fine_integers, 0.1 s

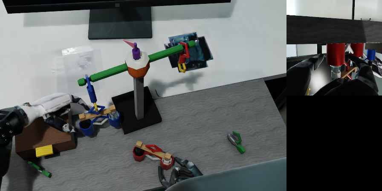R 329 -40 28, 93 27 -26, -28 96 -1, 44, tips 3 83 174, 4 149 186, -7 91 119, -27 92 121, -46 95 119. L 479 178 96, -41 -60 -69, 82 -57 1, 58, tips 13 93 166, 16 171 169, 22 103 108, 41 105 108, 58 110 104. Camera 107 80 868, 47 -10 -88, -20 -98 0
32932,-4004,2848,-2650,18221,1892,4433,260,8286,17403,448,14947,18607,-738,9085,11925,-2746,9206,12124,-4580,9500,11931,47916,17760,9605,22910,11978,-9769,5751,1346,9259,16552,1555,17147,16935,2173,10271,10791,4123,10511,10823,5793,10966,10448

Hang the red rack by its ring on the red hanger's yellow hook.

33790,-3732,2715,-2598,18198,1856,4976,260,8319,17397,449,14909,18607,-738,9085,11925,-2746,9206,12124,-4580,9500,11931,48878,19316,11375,22931,12102,-9812,6403,1348,9315,16547,1555,17148,16934,2173,10272,10791,4123,10511,10823,5793,10966,10447
